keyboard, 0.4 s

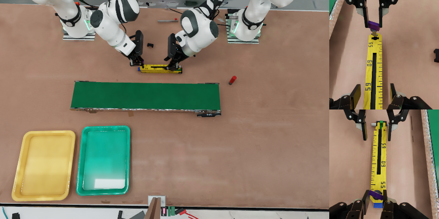R -119 945 590, 43 90 0, 0 0 -100, 26. L 19 972 595, -58 81 1, 1 -1 100, 54. Camera 1036, 1 95 32, 100 -1 0

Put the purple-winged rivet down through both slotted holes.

R> x26 L> a7 f8
